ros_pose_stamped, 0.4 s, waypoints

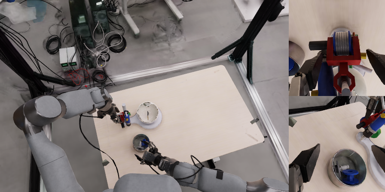R 327 37 150, 50 68 -54, 87 -34 37, 78. L 517 160 103, 8 -34 -94, 94 34 -4, 65. Camera 35 15 1315, 46 1 -89, 6 -100 2
right_pose: {position: {x: 0.3274, y: 0.0367, z: 0.1504}, orientation: {x: -0.672, y: -0.564, z: -0.466, w: 0.116}}
right_gripper: {position: 0.0783}
left_pose: {position: {x: 0.5167, y: 0.1602, z: 0.1034}, orientation: {x: 0.562, y: 0.808, z: -0.118, w: 0.132}}
left_gripper: {position: 0.0647}

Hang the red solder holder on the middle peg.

right_pose: {position: {x: 0.3273, y: 0.0367, z: 0.1504}, orientation: {x: -0.672, y: -0.564, z: -0.466, w: 0.117}}
right_gripper: {position: 0.0797}
left_pose: {position: {x: 0.5152, y: 0.1603, z: 0.1047}, orientation: {x: 0.561, y: 0.809, z: -0.119, w: 0.128}}
left_gripper: {position: 0.0713}
